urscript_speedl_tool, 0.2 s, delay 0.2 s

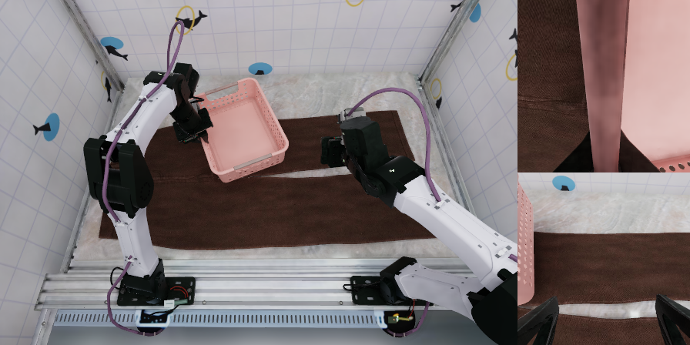R 177 636 444, -9 59 80, 99 2 10, 78. L -189 723 519, 20 98 7, 92 -21 34, 5. Camera 845, -4 87 49, 100 4 0

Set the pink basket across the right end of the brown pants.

speedl(in_tool([-0.004, -0.090, -0.037, 0.05, -0.13, 0.11]), a=5) # right
rq_move(44) # right
speedl(in_tool([-0.049, 0.054, 0.013, 0.04, -0.10, 0.28]), a=5) # left
rq_move(255) # left
